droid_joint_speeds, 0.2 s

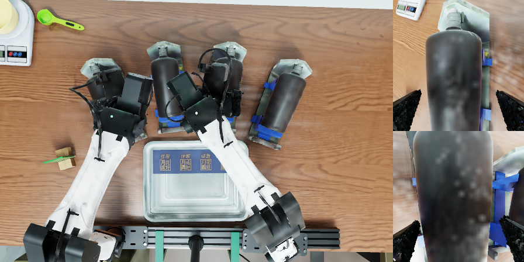R joints 36 127 105 -58 37 34, 445 -69 115, 46 -42 -78, -17 -91 39, 89. L joints -16 107 79 -46 -37 -28, 413 242 130, 36 52 -77, 40 -84 -38, 89. Camera 301 6 851, 4 0 -100, 3 -100 0

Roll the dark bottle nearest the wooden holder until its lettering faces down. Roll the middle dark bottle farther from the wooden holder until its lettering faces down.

[0.05, 0.96, 1.17, -1.08, 0.48, 0.25, 0.00, 0.14, -0.56, -0.24, 0.01, 0.44, -0.01, 0.00]
